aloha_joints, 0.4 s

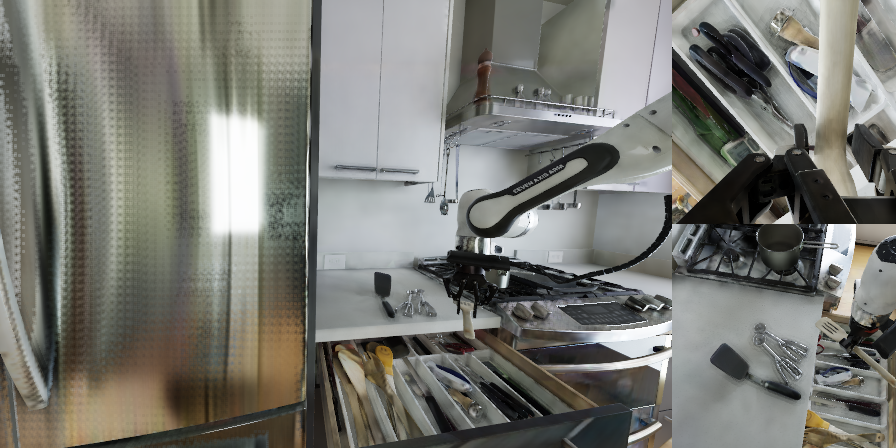R joints -2 -18 19 -142 12 124 57, 406 149 82, -5 7 -100, 75 66 1, 36. Camera -57 720 380, 94 -34 -9, -33 -94 3
[-0.032, -0.310, 0.333, -2.483, 0.217, 2.168, 0.988, 0.41]

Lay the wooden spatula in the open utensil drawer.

[-0.002, -0.541, 0.431, -2.756, 0.299, 2.248, 1.365, 0.00]
